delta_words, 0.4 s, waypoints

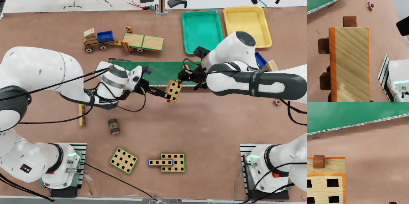R 126 798 341, -39 92 -4, 90 37 -23, 83. L 32 859 312, 87 46 -21, 34 -84 -44, 44. Camera 1024, -4 95 31, 100 4 0

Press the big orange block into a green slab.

R right 2 up 4 near 4 tipaway 0 close 1 L right 37 down 15 near 1 tipaway 1 cw 1 tipright 5 close 40
